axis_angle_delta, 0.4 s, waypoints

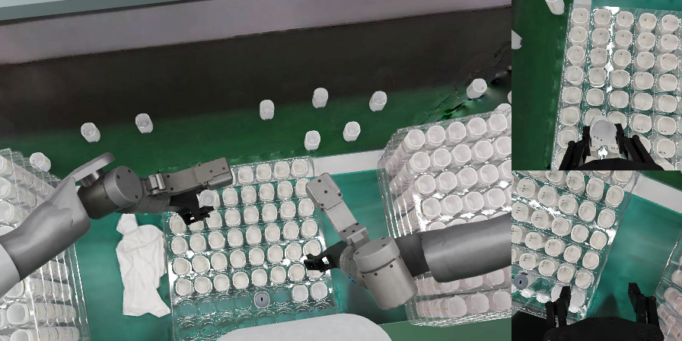R 252 -108 137, 28 12 -95, 40 -92 0, 71. L 370 102 102, 9 -49 -87, -98 -18 0, 30. Camera 127 38 1160, 26 -3 -96, -12 -99 0

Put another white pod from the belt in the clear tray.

right position: 1.8 -2.0 0.4; rotation: 0.29 -0.56 -0.78 1.5; gripper: 7.2
left position: -5.0 -1.5 -0.4; rotation: -0.18 0.42 -0.89 1.0; gripper: 2.0
